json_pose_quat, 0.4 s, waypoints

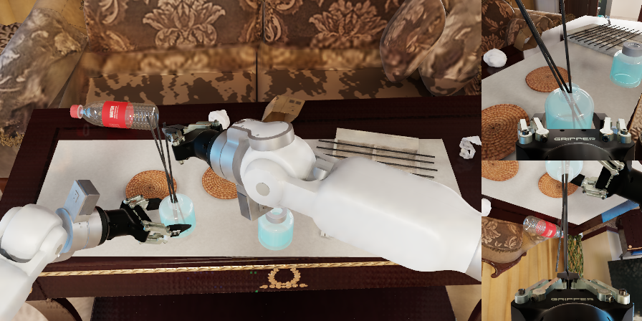R 687 143 251, 69 61 -39, -64 77 8, 2. L 673 143 34, 51 -70 -50, -81 -58 0, 68. Camera 8 -3 886, 69 2 -72, 1 -100 -2
{"right": {"position": [0.687, 0.143, 0.251], "rotation": [0.506, -0.262, 0.792, 0.217], "gripper": 0.002}, "left": {"position": [0.673, 0.143, 0.034], "rotation": [0.227, 0.770, -0.395, 0.447], "gripper": 0.068}}

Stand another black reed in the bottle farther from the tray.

{"right": {"gripper": 0.016}, "left": {"rotation": [0.227, 0.770, -0.395, 0.446], "gripper": 0.058}}
